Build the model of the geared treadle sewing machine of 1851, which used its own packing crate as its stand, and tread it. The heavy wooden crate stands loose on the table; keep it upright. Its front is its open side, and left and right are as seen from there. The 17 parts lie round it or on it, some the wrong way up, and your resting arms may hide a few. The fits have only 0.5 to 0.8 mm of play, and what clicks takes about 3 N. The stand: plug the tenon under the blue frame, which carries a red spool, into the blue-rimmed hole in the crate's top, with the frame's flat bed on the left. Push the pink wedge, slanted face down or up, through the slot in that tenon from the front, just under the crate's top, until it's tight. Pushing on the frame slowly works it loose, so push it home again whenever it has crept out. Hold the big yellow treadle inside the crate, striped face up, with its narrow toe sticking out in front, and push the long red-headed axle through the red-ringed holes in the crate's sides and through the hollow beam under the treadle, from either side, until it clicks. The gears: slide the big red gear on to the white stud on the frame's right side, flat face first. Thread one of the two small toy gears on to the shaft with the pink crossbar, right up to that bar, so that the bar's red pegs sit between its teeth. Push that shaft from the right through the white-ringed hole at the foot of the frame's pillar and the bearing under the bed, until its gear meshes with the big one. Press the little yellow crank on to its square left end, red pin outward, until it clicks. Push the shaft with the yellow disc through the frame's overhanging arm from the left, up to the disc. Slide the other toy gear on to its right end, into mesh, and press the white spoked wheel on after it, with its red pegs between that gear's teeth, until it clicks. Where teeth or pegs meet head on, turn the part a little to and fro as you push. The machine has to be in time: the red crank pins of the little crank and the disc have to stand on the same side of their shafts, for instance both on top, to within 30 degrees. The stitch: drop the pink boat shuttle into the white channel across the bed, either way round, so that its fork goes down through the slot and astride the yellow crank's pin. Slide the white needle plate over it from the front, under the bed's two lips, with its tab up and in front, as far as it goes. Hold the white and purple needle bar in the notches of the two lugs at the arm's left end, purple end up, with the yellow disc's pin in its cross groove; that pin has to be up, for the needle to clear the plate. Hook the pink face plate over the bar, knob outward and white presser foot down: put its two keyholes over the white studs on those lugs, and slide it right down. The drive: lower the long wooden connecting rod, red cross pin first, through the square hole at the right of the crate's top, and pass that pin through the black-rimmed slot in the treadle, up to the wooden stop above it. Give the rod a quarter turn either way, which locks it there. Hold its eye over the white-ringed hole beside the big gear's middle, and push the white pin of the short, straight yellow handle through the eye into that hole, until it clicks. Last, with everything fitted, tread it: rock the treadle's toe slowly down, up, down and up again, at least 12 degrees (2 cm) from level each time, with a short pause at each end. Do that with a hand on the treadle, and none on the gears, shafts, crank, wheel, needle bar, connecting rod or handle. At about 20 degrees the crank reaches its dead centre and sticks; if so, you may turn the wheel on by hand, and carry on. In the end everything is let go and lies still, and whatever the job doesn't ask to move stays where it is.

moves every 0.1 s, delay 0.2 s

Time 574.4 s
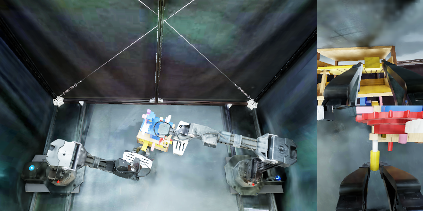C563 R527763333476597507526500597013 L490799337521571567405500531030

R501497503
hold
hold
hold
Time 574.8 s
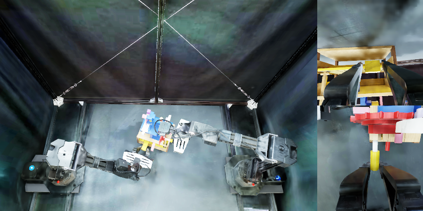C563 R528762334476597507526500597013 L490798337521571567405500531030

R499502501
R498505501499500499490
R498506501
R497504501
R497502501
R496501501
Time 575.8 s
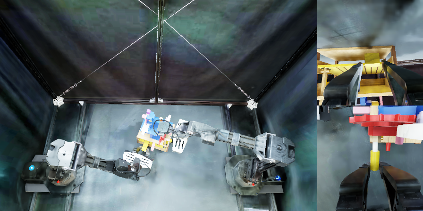C563 R527763335477597506526500597013 L490798337521571567405500531030

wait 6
R502500499
R505500499
R508499498
R509499497
R507498498
R505499498
R504500499
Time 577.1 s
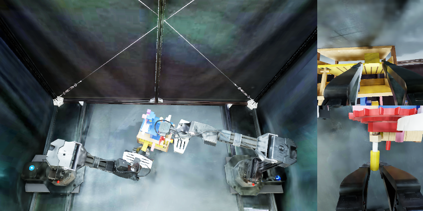C563 R529763334476597506526500597013 L490798337521571567405500531030

R504500499
R504499499
R504499499
R503500499
hold
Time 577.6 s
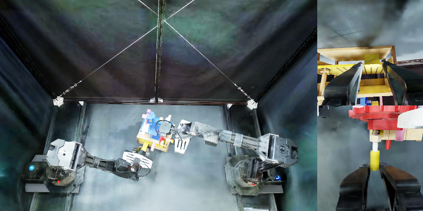C563 R529763334476597506526500597013 L490799337521571567405499531030

hold
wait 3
R497497500
R495495501501499501490
R495495501
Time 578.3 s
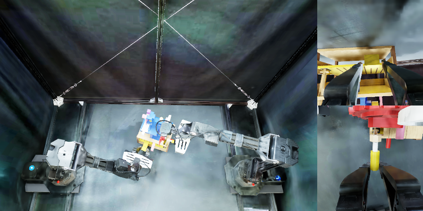C563 R530763334477597506526500597013 L490799337521571567405499531030

R495496501
R495496500
R495496500
R495496501
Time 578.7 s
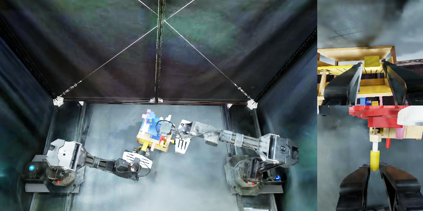C563 R530763334477597506526500597013 L490799337521571567405499531030

R497498501
R498500500
hold
hold
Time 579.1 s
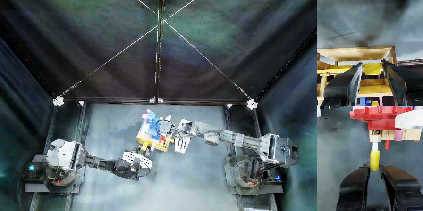C563 R529761334476597507526500597013 L490799337521571567405499531030

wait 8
R499501500
R498501500499500499490
R497501500
R497500500
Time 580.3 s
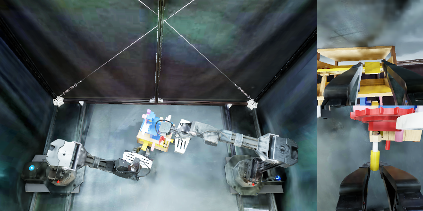C563 R529762334476597506525500597012 L490799337521571567405499531030

R497499501
R497499501
R497499501
R497500501
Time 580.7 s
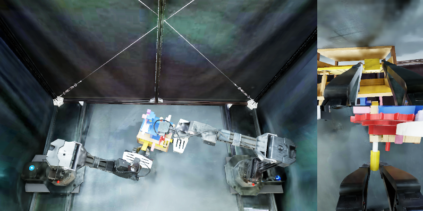C563 R527762334476597506525500597012 L490799337521571567405499531030

R497499501
R497499501
R496499502
R495499502
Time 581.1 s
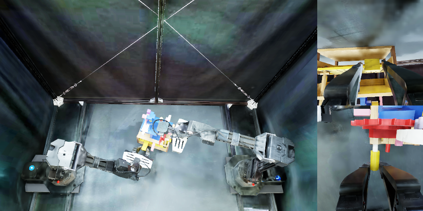C563 R526762335476597506525500597012 L490799337521571567405499531030

R496499502
R497499502
R496499502
R495499502500500501490
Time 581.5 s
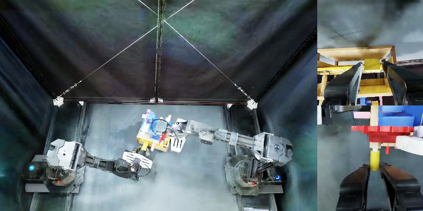C563 R525762335476597506525500597012 L490799337521571567405499531030

R496498502
R498499501
hold
R499498501
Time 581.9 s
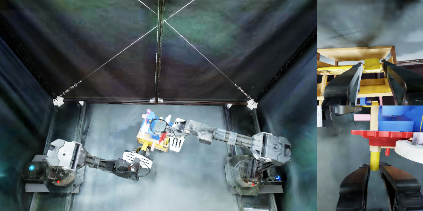C563 R524762335476597506525500597012 L490799337521571567405499531030

hold
hold
hold
R499498501
R500500500
R500500500
hold
hold
R500500500500500500514
R500500500500500500514
R500500500500500500511
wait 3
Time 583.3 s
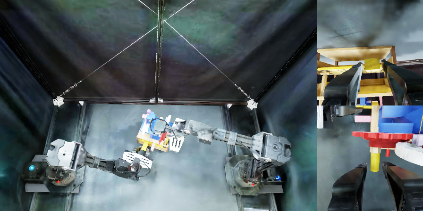C563 R523762335475597506525500597025 L490799337521571567405499531030

hold
R506490498
R511479497501500501500
R513476496
R513477496500500501500
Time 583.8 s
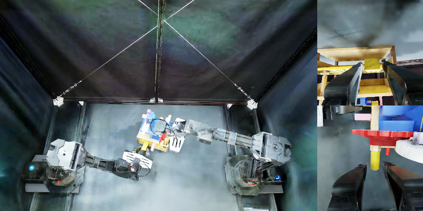C563 R524761335477597505525500597025 L490799337521571567405499531030

R510485498
R505491499
R502493500
R501494500
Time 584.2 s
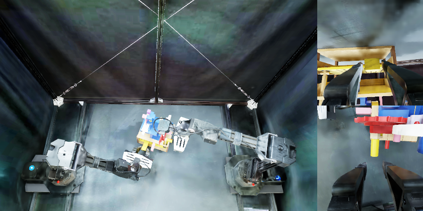C563 R528756334478597505524500597025 L490799337521571567405499531030

R501494500
R501495500
R501496501
R501498501
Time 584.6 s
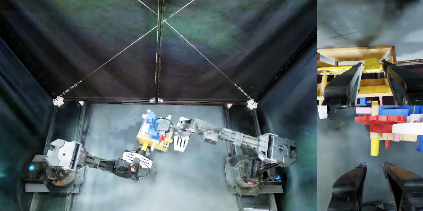C563 R528756334477597505524500597025 L490799337521571567405499531030

hold
hold
hold
hold
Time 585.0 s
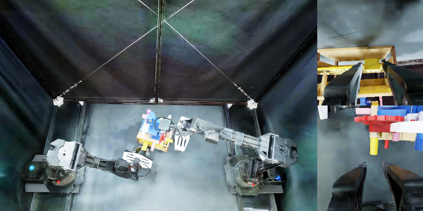C563 R528755334476597505525501597025 L490799337521571567405499531030

R488503479498495507500
R475505458495490514500
R463508443493487520500
R458509436492488523500
R458508437491491525500
R460506436491493527500
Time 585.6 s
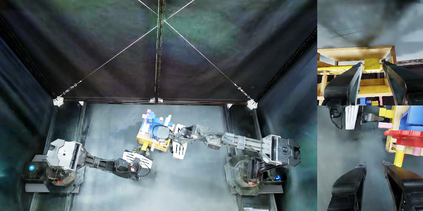C563 R519756322459591497513509599025 L490799337521571567405499531030

R464503435490498530500
R467501435489503533500
R481503450492512534500
R492504465494516530500
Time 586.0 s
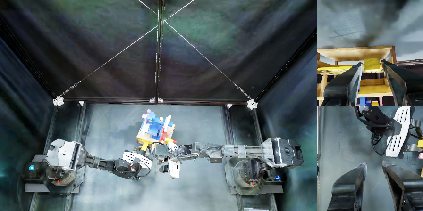C563 R505757299431570484501523597025 L490799337521571567405499531030

R501505483498514521500
R519512506503522516500
R535519524505531516500
R550521535511534513500
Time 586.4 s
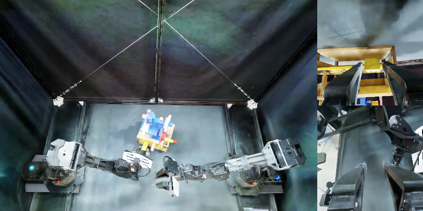C563 R501757288409541493506530595025 L490799337521571567405499531030

R558520540516532509500
R563514544519529505500
R565510545521527503500
R563505540522524501500
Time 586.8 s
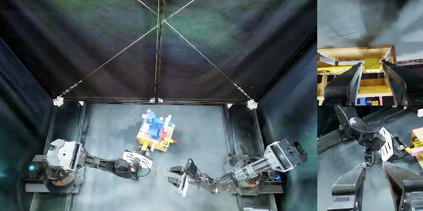C563 R517761300409524534539522590025 L490799337521571567405499531030

R560501535522521500500
R547498527518516499500
R536497521514513499500
R520500512508507499500
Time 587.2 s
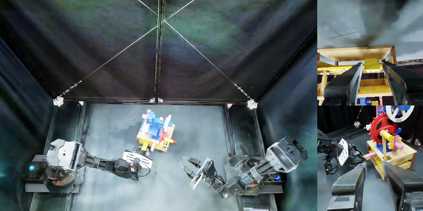C563 R537761314423509563563505577025 L490799337521571567405499531030

R510502504505502498500
R504504500503500498500
R502505499503499498500
R502504499503499498500
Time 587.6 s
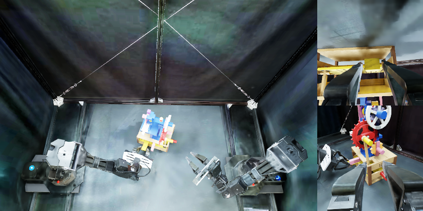C563 R543759319429504571571500571025 L490799337521571567405499531030

R501505498503498498500
R501504498503498498500
R500503499
R500502499
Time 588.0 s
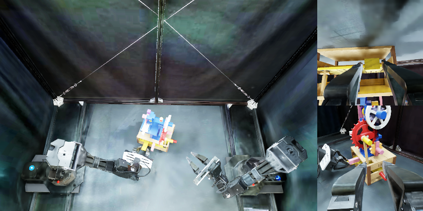C563 R543760319429503570570499571025 L490799337521571567405499531030

hold
hold
hold
hold
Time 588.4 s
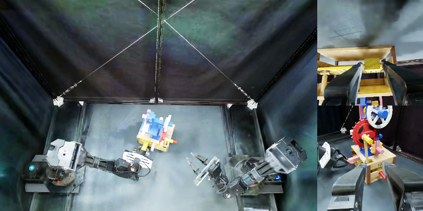C563 R544760318428503570570497572025 L490799337521571567405500531030

L500500501
L500499502
L499499502
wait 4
L500500501500500500488
L500501501500500500488
